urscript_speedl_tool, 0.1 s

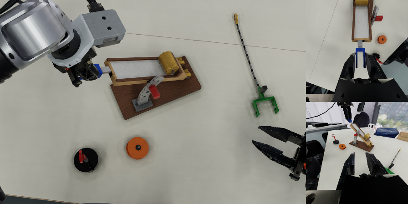R 191 570 149, -85 17 49, 50 0 87, 25. L -108 519 254, 18 98 7, 44 -1 -90, 22. Camera 681, 0 94 35, 100 0 0

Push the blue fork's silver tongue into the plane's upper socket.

speedl(in_tool([0.000, 0.000, 0.000, 0.00, 0.00, 0.00]), a=5) # right
rq_move(174) # right
speedl(in_tool([-0.002, 0.002, 0.001, -0.01, -0.02, 0.01]), a=5) # left
rq_move(219) # left
